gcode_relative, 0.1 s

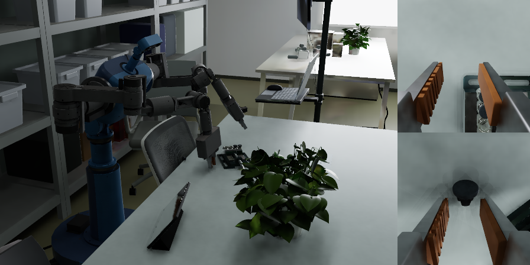R 449 -23 25, 9 14 -99, 19 97 16, 23. L 530 190 142, 46 28 -85, 52 -85 0, 27. Camera 988 -1676 805, -32 88 -34, 94 34 0

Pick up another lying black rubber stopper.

T1 G91 G1 X0.6 Y0.1 Z-0.7 A0.0 B0.0 C0.0 S21.7
T2 G91 G1 X0.0 Y0.0 Z0.0 A0.0 B0.0 C0.0 S27.2
